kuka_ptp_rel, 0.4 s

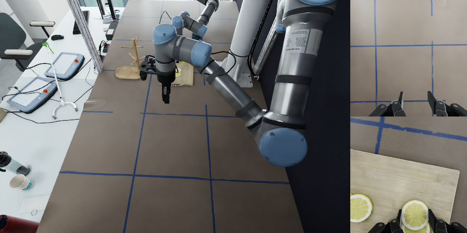R joints 29 -55 92 -87 108 60, 410 -120 28, 0 0 -100, 16 -99 0, 57. L joints -76 -95 -129 -61 -134 -20, 436 547 344, 0 0 -100, -2 -100 0, 56. Camera 379 1117 999, 2 -58 -82, -100 -4 0

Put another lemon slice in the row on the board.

R: PTP_REL {A1 0.36, A2 0.65, A3 2.06, A4 -2.67, A5 0.23, A6 8.06}
R: GRIP(16.9)
L: GRIP(55.8)
